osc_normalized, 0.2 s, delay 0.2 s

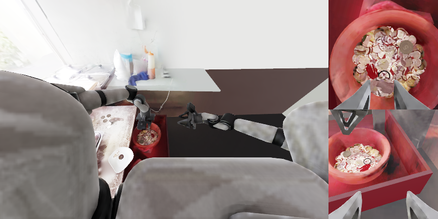R 437 -40 42, 24 87 -42, 97 -26 1, 45. L 407 166 -5, -29 2 -96, 6 100 0, 24. Base. Camera 64 58 513, 70 0 -71, 0 -100 0

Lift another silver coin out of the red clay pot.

[0.000, 0.000, 0.000, 0.000, 0.000, 0.000, -0.02, 0.001, 0.003, 0.034, -0.023, 0.110, 0.194, 0.59, 0.000, 0.000, 0.000]
